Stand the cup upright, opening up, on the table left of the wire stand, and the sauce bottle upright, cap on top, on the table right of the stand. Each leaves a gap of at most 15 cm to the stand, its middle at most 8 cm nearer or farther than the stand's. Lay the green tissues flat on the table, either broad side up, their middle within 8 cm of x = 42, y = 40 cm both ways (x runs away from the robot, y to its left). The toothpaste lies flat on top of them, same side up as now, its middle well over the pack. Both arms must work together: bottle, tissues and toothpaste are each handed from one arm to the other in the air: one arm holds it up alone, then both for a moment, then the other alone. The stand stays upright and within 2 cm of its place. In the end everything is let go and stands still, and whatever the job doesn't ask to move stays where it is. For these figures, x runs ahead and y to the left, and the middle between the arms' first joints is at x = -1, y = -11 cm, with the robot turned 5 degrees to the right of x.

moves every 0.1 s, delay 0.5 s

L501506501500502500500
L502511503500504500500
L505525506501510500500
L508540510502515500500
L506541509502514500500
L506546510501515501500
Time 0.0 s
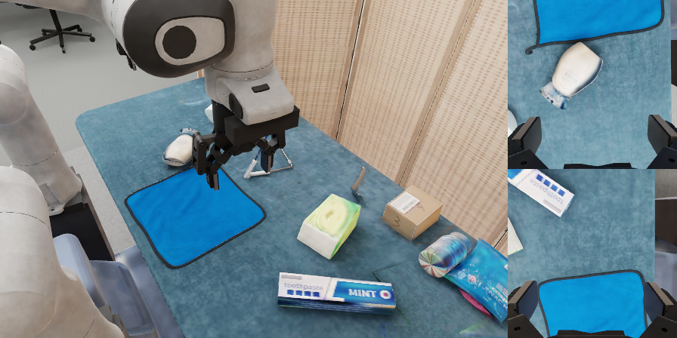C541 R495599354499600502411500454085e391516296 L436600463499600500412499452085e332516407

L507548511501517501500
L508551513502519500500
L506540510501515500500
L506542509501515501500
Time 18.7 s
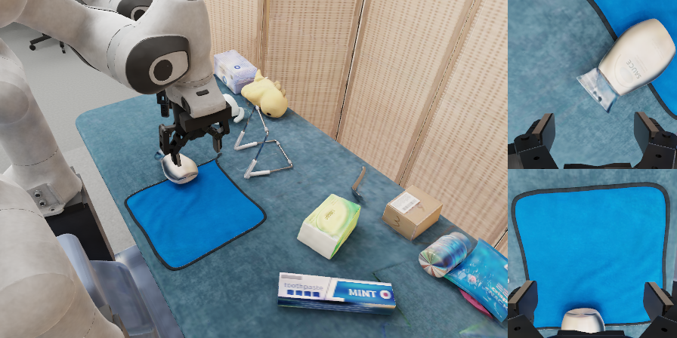C541 R470624399497600505414501449085e408509309 L438638471495597478498478402064e363508426

R483519536502501503500 L492491499495487496500
R482520538502500503500 L491490499494487496500
R482521540502500502500 L492489498493486496500
R480523545 L491488499492484496500
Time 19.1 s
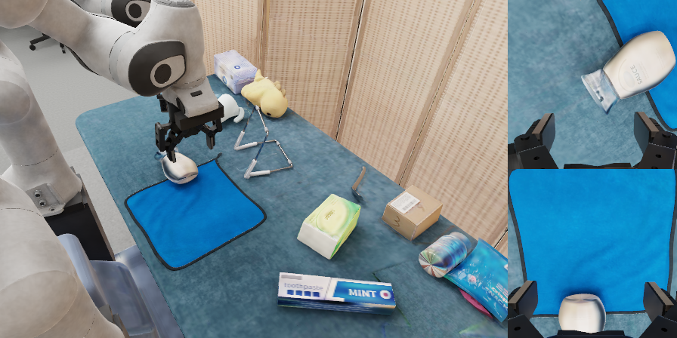C541 R465628408496600507415500447085e413508315 L437636474502597476511476404064e360508425

R484519536 L492490498493488497500
R484520537501500502500 L492490498493488497500
R484521539501499502500 L493489498492486497500
R482523544502499502500 L492488499491484497500
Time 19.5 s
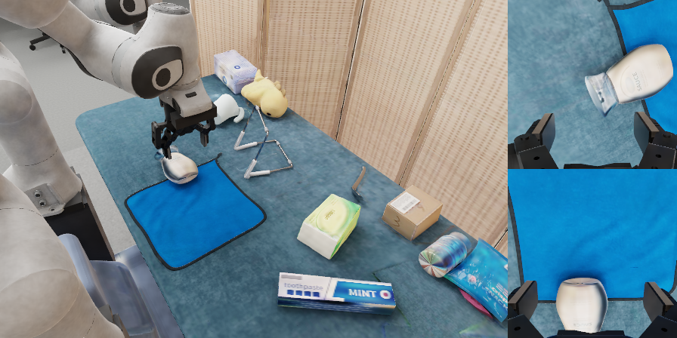C541 R460633417495600508416500446085e419508322 L435634476509596473523472407064e357508424

R485520536 L493490498492488497500
R483522538 L493489499492488497500
R483523540501499501500 L494488500491487497500
R480524544502499501500 L494487501490485496500
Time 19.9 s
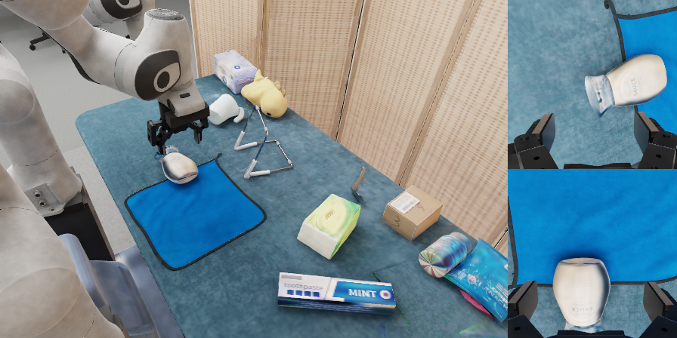C541 R455638426494599510416500446085e425509330 L433631479515594471535467412064e355508423

R484520537 L496489500492489497500
R485522534 L496488500492489497500
R489522531501500501500 L498488500491489497500
R490522529 L498488500491489497500
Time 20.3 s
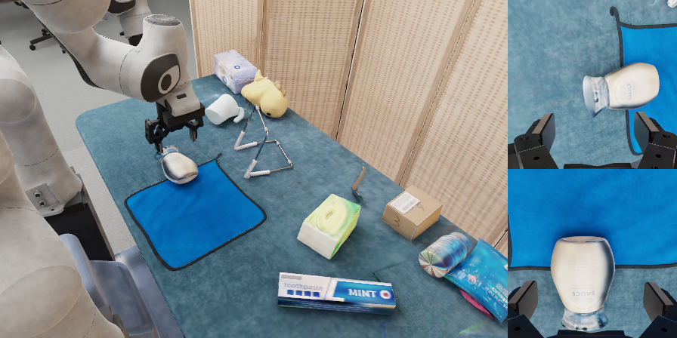C541 R450643435493599511417500445085e431512337 L431629480521592468545462420064e353508422

R491521527501500501500 L499488501492491497500
R493518523 L499489500493493498500
R495516520 L500490499494494498500
R497514517 L501490499494494498500
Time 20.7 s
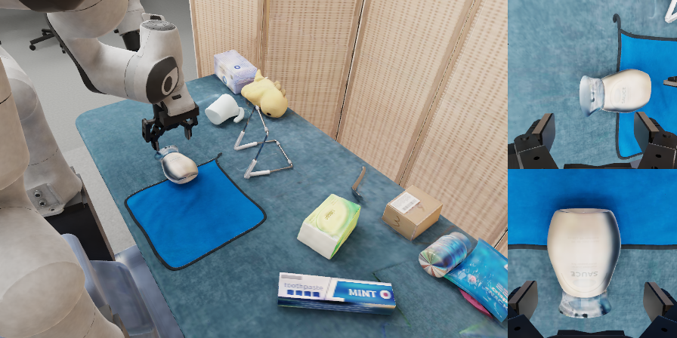C541 R445647444492599512418500443085e436515345 L429627482527590465554456428064e352509421

R498513515 L501491498494495497500
R498513514502500500500 L501491498494495497500
R498513513 L501491499495496497500
R498512512 L501492498495496498500
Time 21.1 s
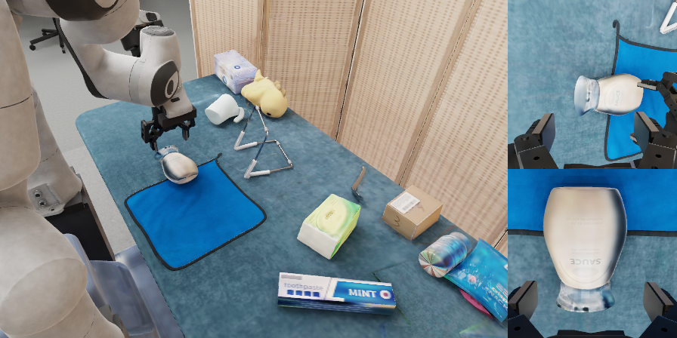C541 R442652449490599512418499443085e439518351 L428625483531588463560452436064e351509421

R499511510 L502492498496497498500
R499509510 L502493497496498498500
R499507509 L503493497496499498500
R500505508 L503493496496499498500
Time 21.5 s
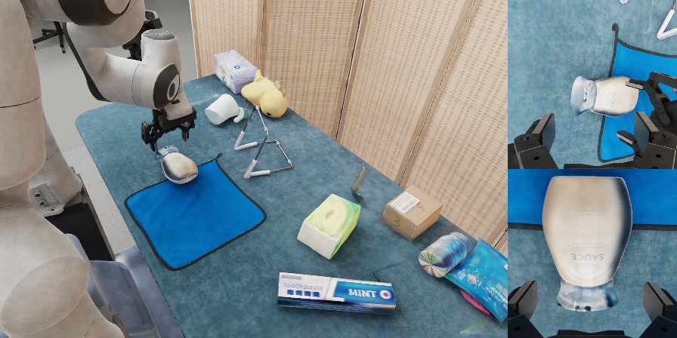C541 R441655451490599512418499443085e441520354 L427624484533587463563450440064e350509421

R500504508 L503494497497499498500
R500504507 L502495498498499498500
R500504506 L501497498
R500504504 L501498498
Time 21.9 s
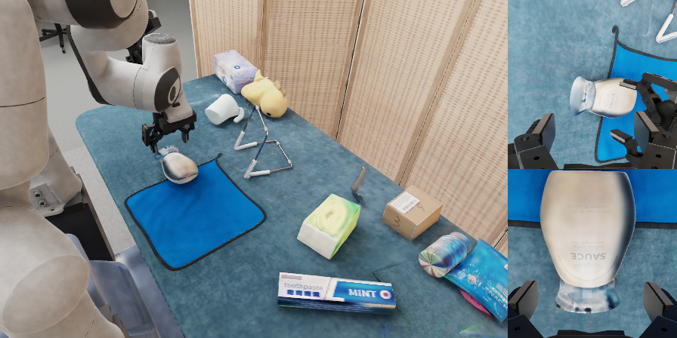C541 R441657452489599513418499442085e441521355 L427624485534586462564449442064e350509421

R500502503
hold
hold
hold
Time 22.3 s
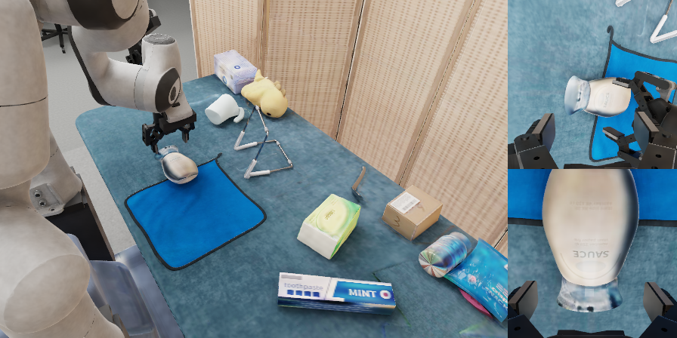C541 R441657453490599513418499443085e442522356 L428622484536585461564447444064e350509421

hold
hold
hold
hold
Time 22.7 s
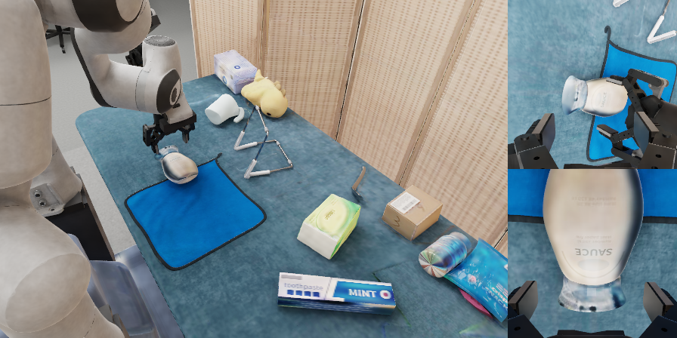C541 R441658454490599514418500443085e442523357 L428622484536584460564446445064e350509421

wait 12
R500500498
R500500498
R500500498
R499504498
R499507498
R498516499
R498525501500499500500
R498535504
R497542506
R498536507
R499534508
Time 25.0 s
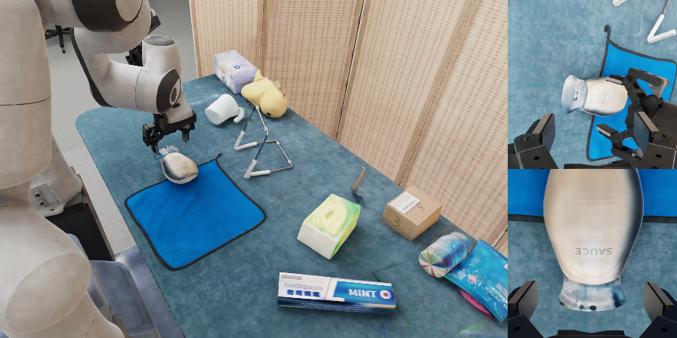C541 R440658454490599514418500443085e442523358 L428622484536584460564446445064e350509421

R500530510
R501523512
R501522509
R500522506
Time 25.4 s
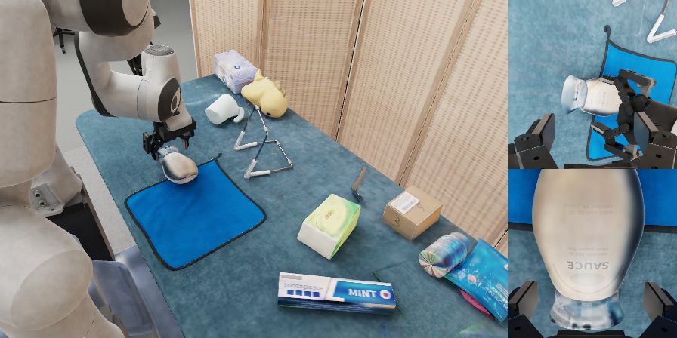C541 R440665453491599512419500442085e443525361 L428622484536584460564446445064e350509421

R501520504
R502517504
R502513506
R502510506
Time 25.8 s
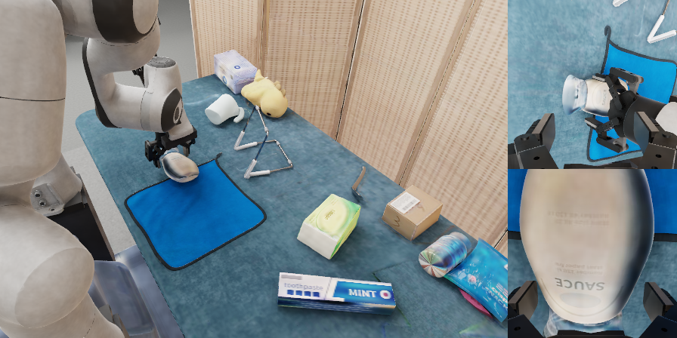C541 R440671453491599513419500442085e444529364 L428622484536584460564446445064e350509421

R501509507
R501508507
R501508507501500500460
R501508507501500500460
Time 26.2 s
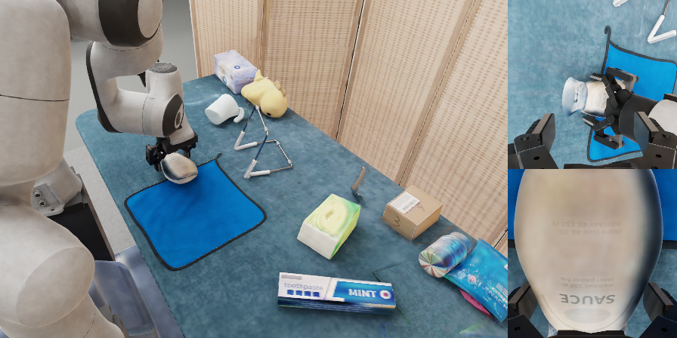C541 R440674452490599512419500442085e445530366 L428622484536584460564446445064e350509421

R501508506501500500460
R500509506501500501460
R500509506501500501460
R500509505501500501460
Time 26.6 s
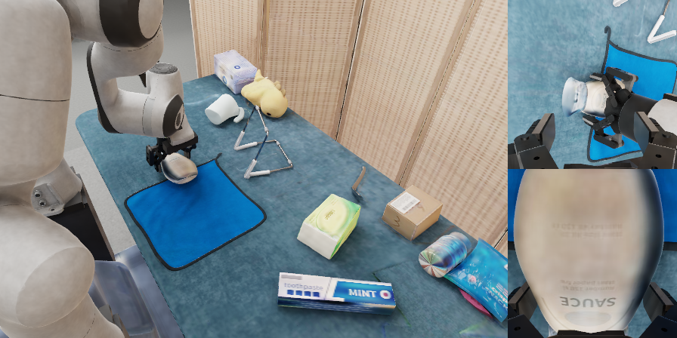C541 R440674452490599513419500442083e445530366 L428622484536584460564446445064e350509421

R500509505
R500509505
R500509505
R500509505
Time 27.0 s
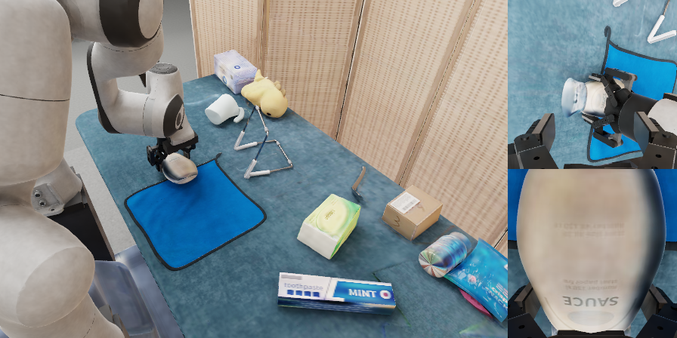C541 R440674452491599513419500442078e445530366 L428622484536584460564446445064e350509421

R500507505
R500506505
R500503505
R500499505
R500497505
R500495505
R500495505
R500495505
R500495505
R500495505
R500496504
R500496503
R501497502
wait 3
R499500498
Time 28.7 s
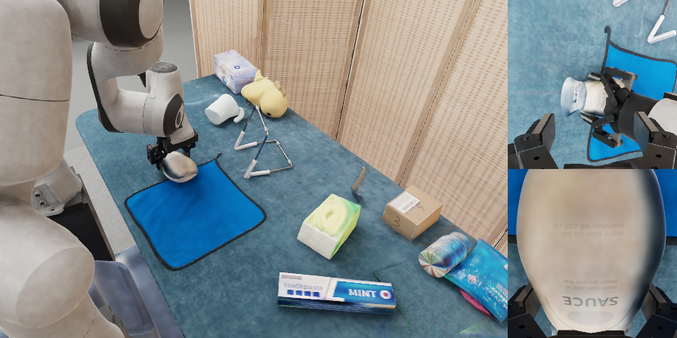C541 R440673454491599514419500442077e445530366 L428622484536584460564446445064e350509421

R499500498
hold
hold
hold
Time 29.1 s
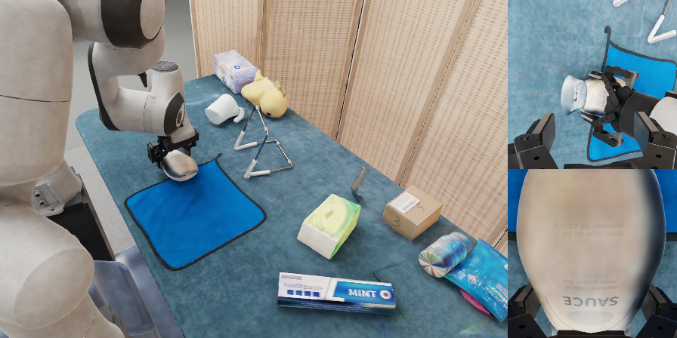C541 R441673454490598514418500442077e445530366 L428622484536584460564446445064e350509421

hold
hold
hold
hold
